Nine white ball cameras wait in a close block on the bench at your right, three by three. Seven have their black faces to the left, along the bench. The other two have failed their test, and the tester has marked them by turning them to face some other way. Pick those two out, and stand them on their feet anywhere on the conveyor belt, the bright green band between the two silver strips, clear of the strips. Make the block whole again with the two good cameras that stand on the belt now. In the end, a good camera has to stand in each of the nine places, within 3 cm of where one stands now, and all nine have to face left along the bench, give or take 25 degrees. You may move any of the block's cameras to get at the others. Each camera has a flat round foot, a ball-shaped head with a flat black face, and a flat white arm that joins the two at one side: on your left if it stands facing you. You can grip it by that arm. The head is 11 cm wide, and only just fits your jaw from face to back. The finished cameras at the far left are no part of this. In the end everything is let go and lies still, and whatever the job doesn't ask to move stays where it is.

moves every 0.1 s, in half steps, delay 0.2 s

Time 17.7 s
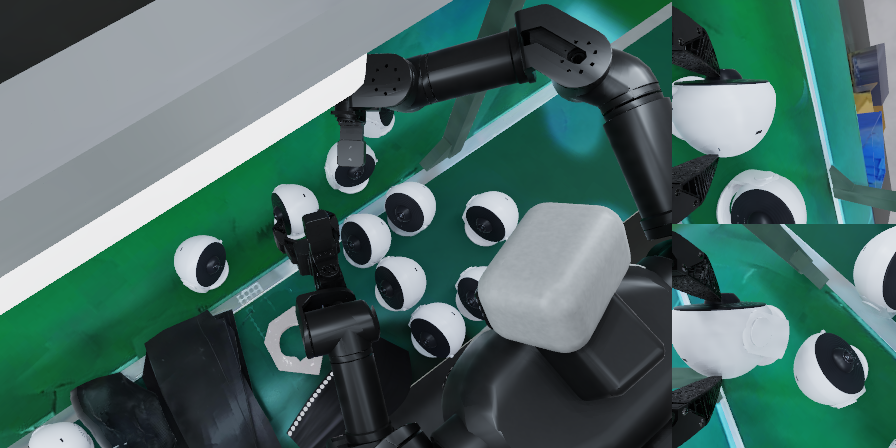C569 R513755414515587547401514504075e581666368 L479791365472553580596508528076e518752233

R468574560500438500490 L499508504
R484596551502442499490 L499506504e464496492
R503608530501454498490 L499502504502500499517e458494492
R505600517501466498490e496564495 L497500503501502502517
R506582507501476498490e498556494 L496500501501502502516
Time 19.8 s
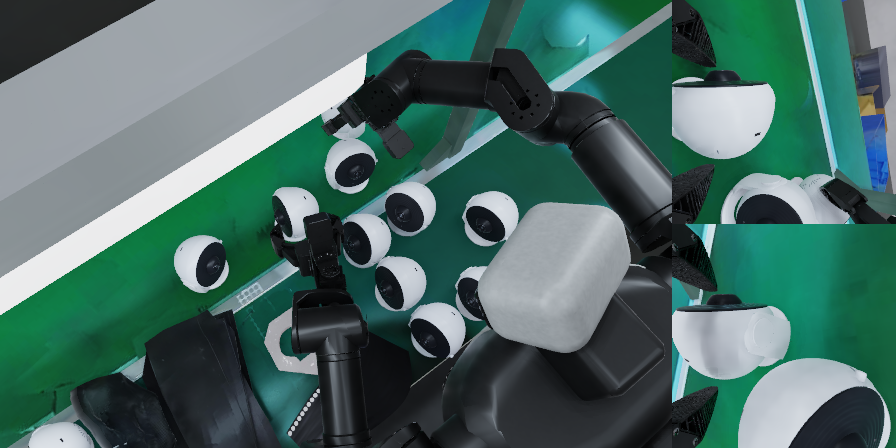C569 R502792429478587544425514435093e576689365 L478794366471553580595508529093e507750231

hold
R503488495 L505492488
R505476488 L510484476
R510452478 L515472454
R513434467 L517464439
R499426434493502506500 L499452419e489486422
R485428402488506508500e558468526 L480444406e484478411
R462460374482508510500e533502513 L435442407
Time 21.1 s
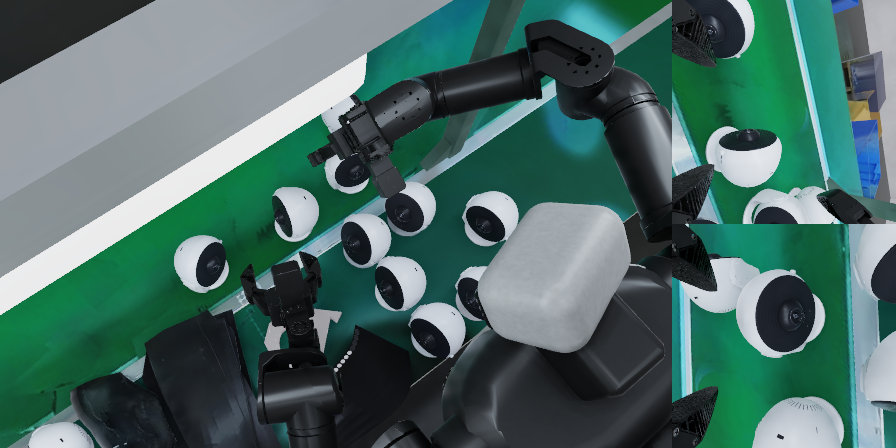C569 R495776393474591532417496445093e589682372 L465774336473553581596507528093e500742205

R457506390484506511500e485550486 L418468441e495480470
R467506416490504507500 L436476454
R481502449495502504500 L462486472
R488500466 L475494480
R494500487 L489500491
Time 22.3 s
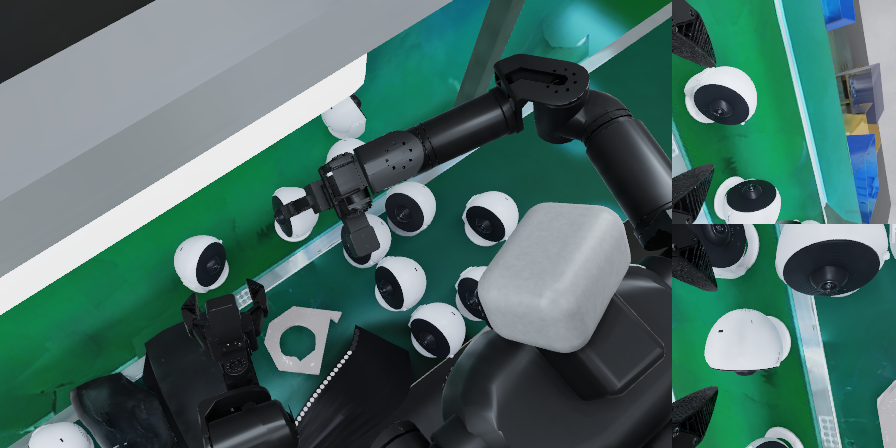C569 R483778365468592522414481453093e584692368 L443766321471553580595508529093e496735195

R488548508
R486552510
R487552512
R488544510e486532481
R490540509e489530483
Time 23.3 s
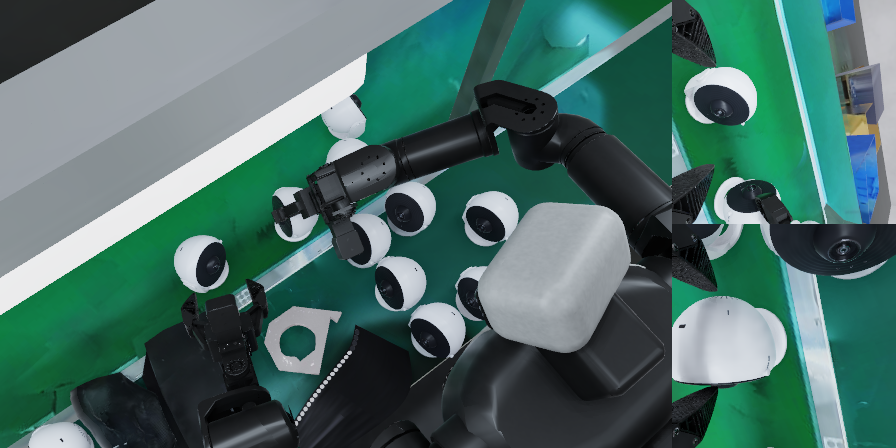C569 R477795369468592522414481453093e577700362 L443766321471553580595508529093e496735195

hold
R500502500500500500460
R500502500500500500460
R500500500500500500460
R502502501500500500460
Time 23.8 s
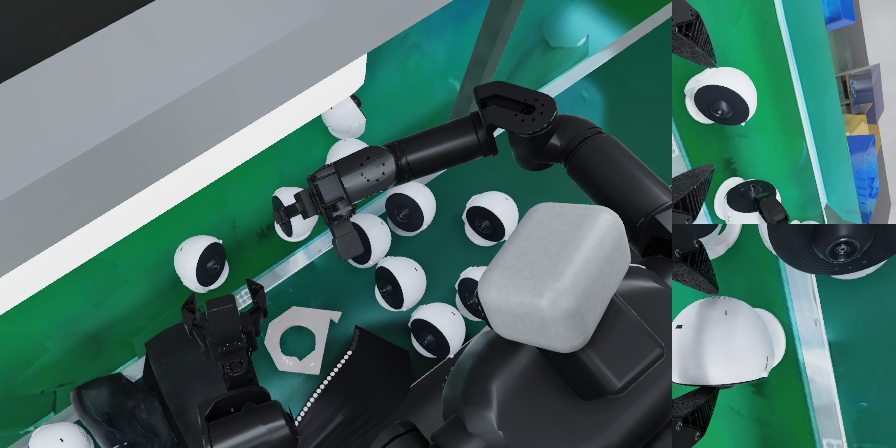C569 R477795368468592522414481453087e577701362 L443766321471553580595508529093e496735195

R502502499500500500460
R502502499500500500460
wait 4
R502484499
R502468501
R499422502
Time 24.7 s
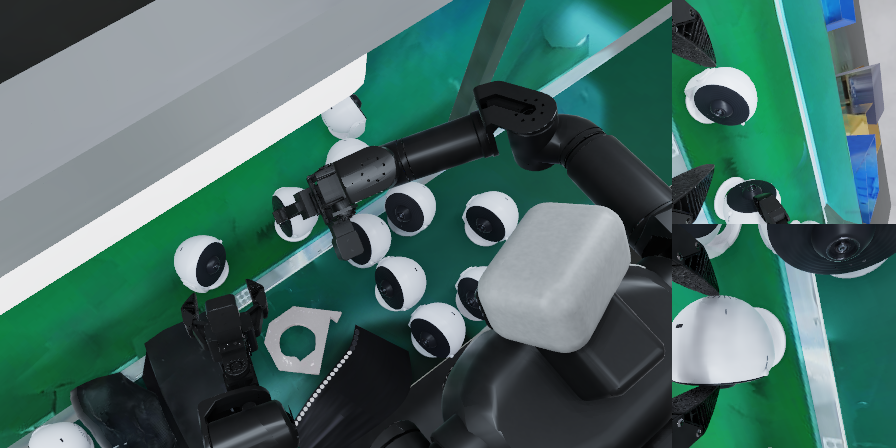C569 R478795368468592522414481453085e577700362 L443766321471553580595508529093e496735195

R495384506
R512360511
R534358515e560458539
R568380524e590472542
R590402523
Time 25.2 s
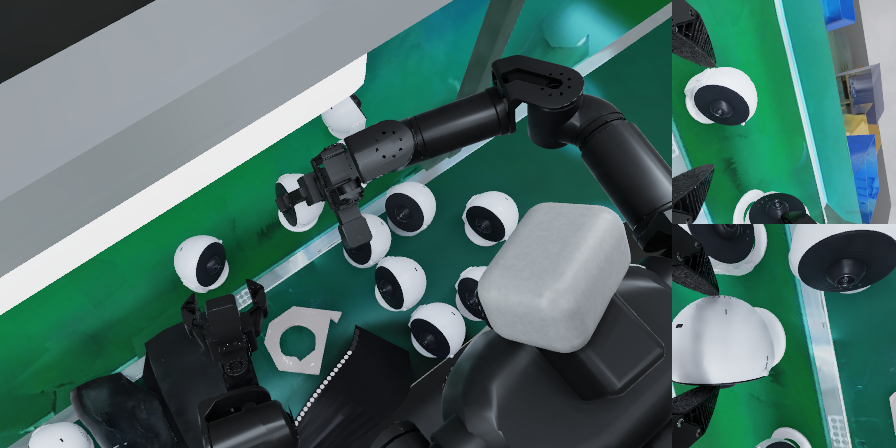C569 R482774369470593521413482453085e585692368 L443766321471553580595508529093e496735195

R617440530501498502490
R626462531
R633482533
R633488531e640500494
R633492533501498502490e638500480
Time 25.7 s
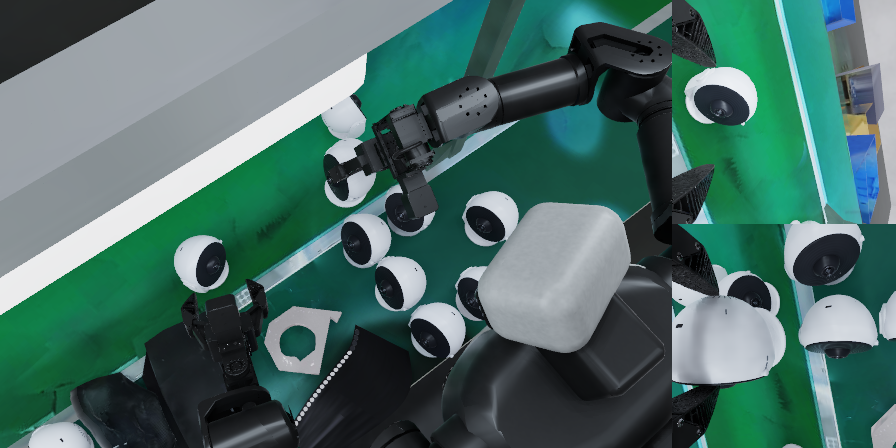C569 R510758376469593521414482453085e614686376 L443766321471553580595508529093e496735195

R635494533
R634496535
R634500535
R627516533
R620532533502500499490
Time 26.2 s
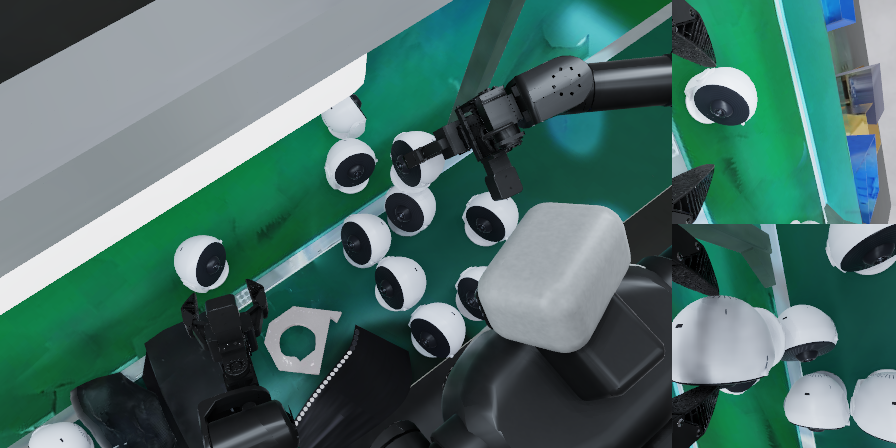C569 R545758383468592520415481451085e647684369 L443766321471553580595508529093e496735195

R584544521
R550548512
R520536504
R510524505
R499506504
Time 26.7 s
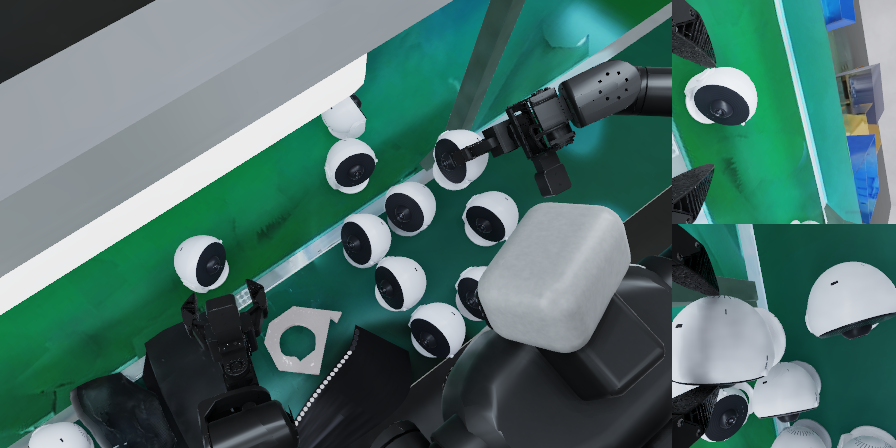C569 R566767388468592521415481450085e664681359 L443766321471553580595508529093e496735195

R497500503
R497496503
R497496503
R497496503
R497496503
R497496503
R497496503
R497496503
R496498501
hold
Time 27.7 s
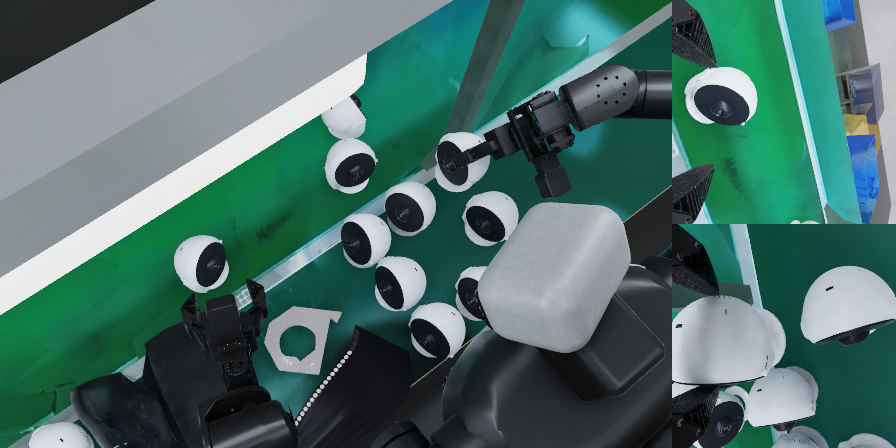C569 R567770389468592521415482451085e664681359 L443766321471553580595508529093e496735195

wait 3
R500516500
R500530500
R503546497
R503552497
R505556496
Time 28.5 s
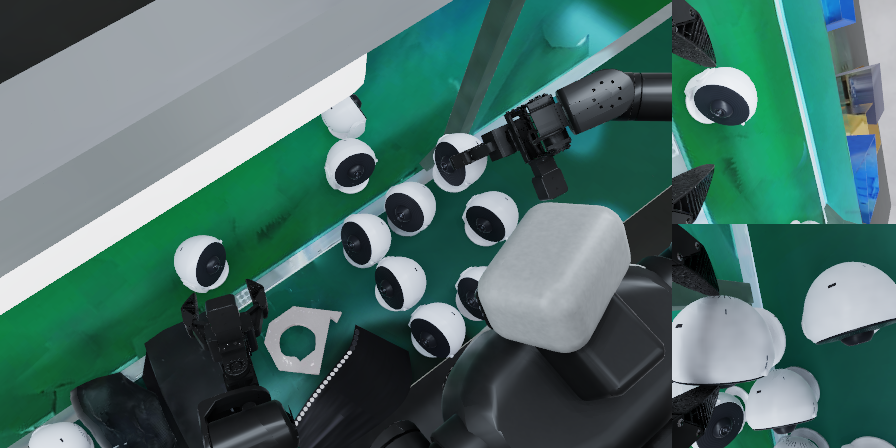C569 R566773389467592521415481451085e663682360 L443766321471553580595508529093e496735195

R505558496
R505556496
R505556496
R503550497
R503544497
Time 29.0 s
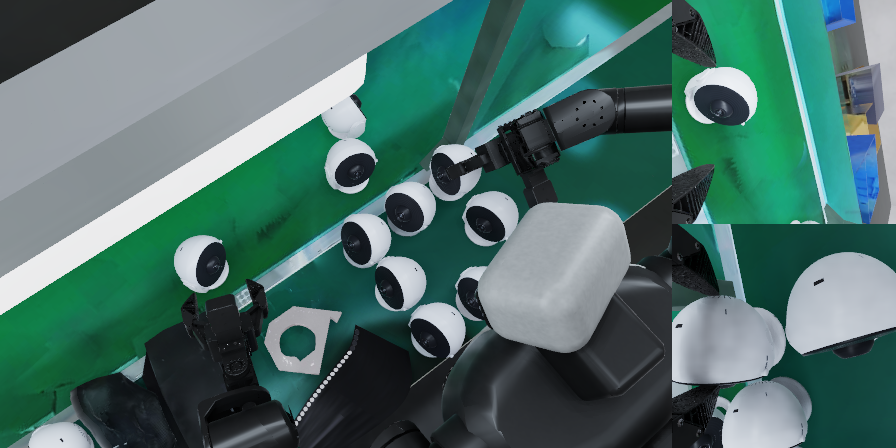C569 R566786389467592521415481451085e661686361 L443766321471553580595508529093e496735195

R503534497
R505528496
R503516497
R503508497
hold
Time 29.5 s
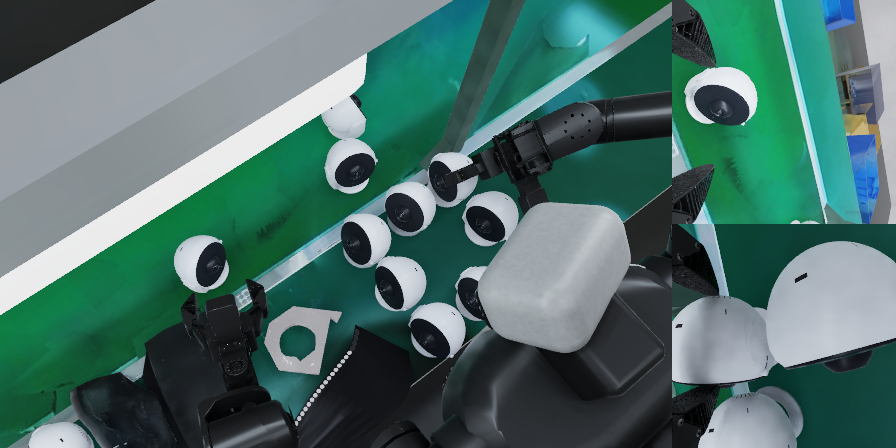C569 R566794389468592521415481451085e658689362 L443766321471553580595508529093e496735195

hold
R502502499500500500514
R502502499500500500508
R502502499500500500507
hold
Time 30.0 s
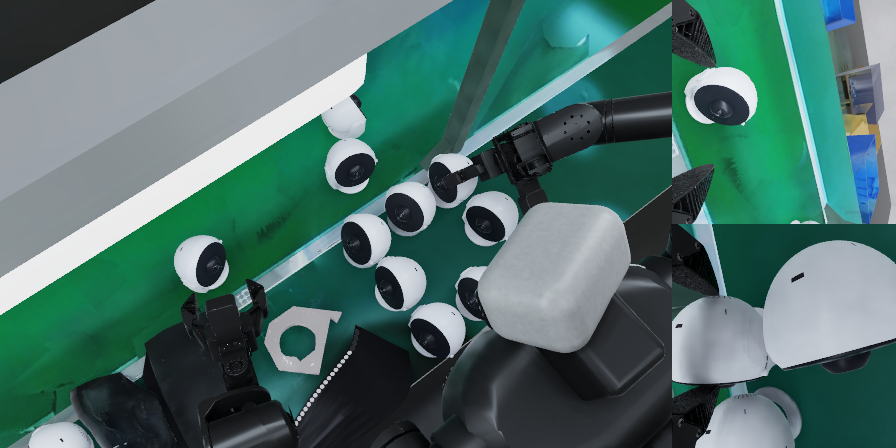C569 R566794389468592521415481451087e658689363 L443766321471553580595508529093e496735195

hold
hold
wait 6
R503488497 L491504505493506498500
R509476495 L482508510487510498500
R512454492 L462508520472520496500
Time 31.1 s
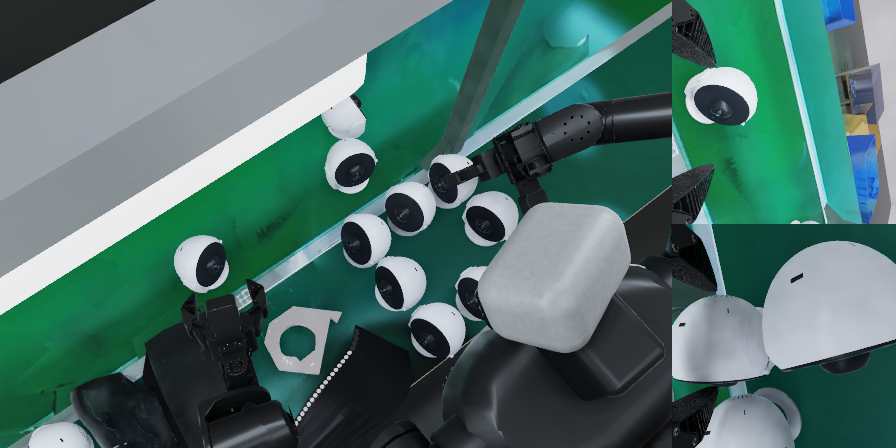C569 R567794389468592521415481451092e659688362 L443766321472554580596508528093e493734197

R516440491 L457516525457530490500
R528424496 L443504527453532497500
R541416504 L449504526452532500500
R564422533 L458508521454532501500
R581434555 L457508517457528504500
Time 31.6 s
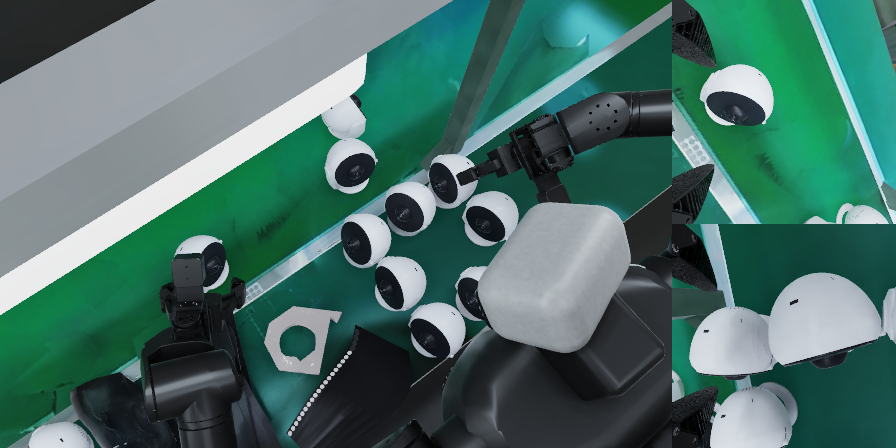C569 R573782386468593520415481451092e666683357 L436771325493578562600506504093e468722213

R586450570 L460514514456526507500
R579460570 L461514518456528507500
R558470556 L466512520464524506500
R542476542 L465510517471520509500
R524484524 L474510512481512506500
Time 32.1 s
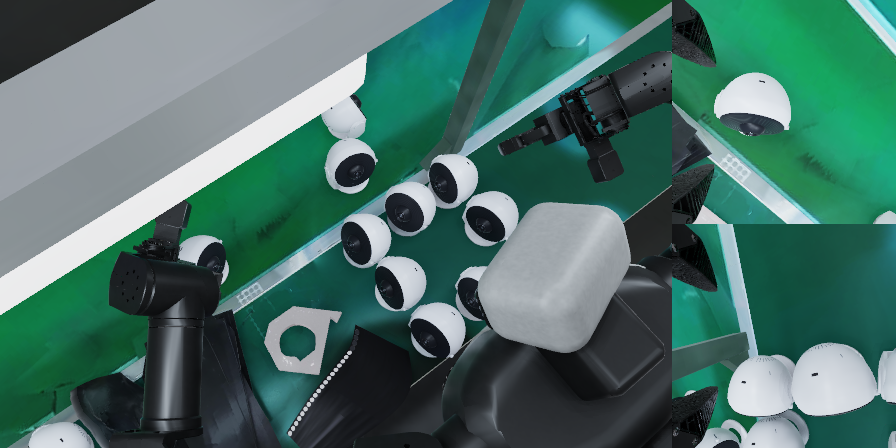C569 R592769397468593520415481450092e676675347 L427774329503596530597505476093e453703238

R518490520 L483506511489508503500
R507494510 L491502505494504502500
R502496506 L497498503
R499496502
R499496502
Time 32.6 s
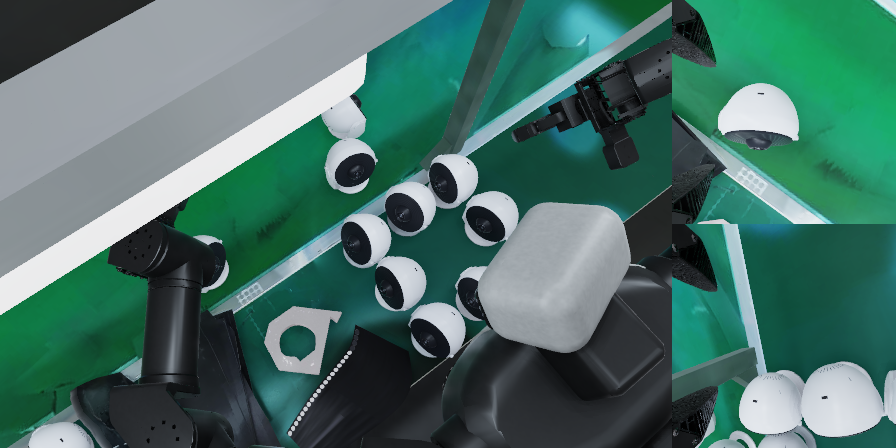C569 R598767402468592521415481451092e677674345 L422776331501599517595504468093e453697249

R497496503
R497496503
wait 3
L499514504
L500528506
L502546506500498500500
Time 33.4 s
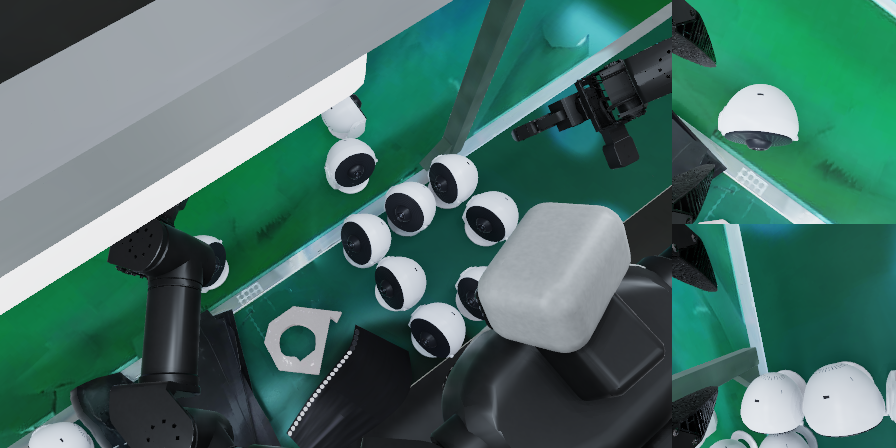C569 R597766402468592521415481451092e677674345 L422776331501599517594505467093e453698250

L500554508
L502558508
L502558508
L502550506
L504544505
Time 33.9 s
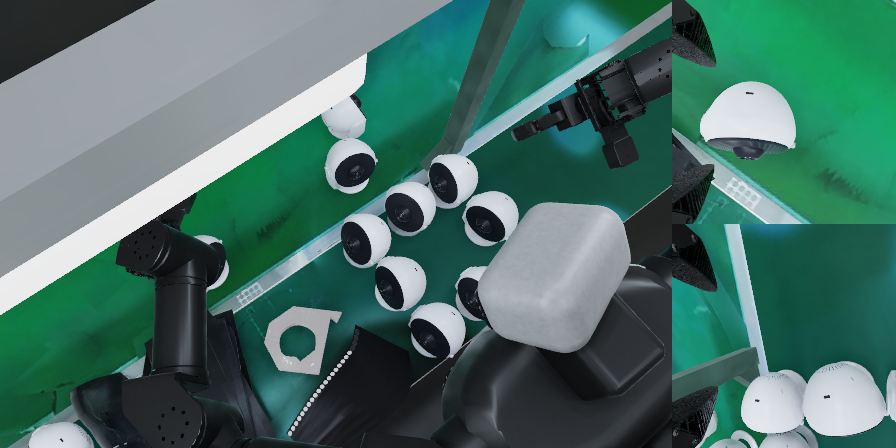C569 R597766402468592521415481451092e677674345 L421787334501599517595505468093e455702253

L501534504
L503526503
L501514502
L502506499
hold
